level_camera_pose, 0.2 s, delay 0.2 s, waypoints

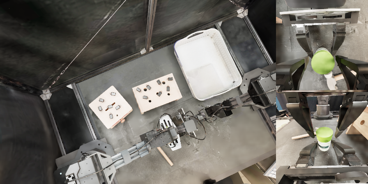R 160 1021 -21, -88 25 -40, -41 0 91, 46. L 159 982 -20, 25 96 8, 37 -2 -93, 59. Camera 1058, 0 99 17, 100 0 0
R540755245412525460459500591046 L540745245525596508537498407059

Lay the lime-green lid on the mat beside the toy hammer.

R540756245412526460459500591001 L540745245526596509537499407017
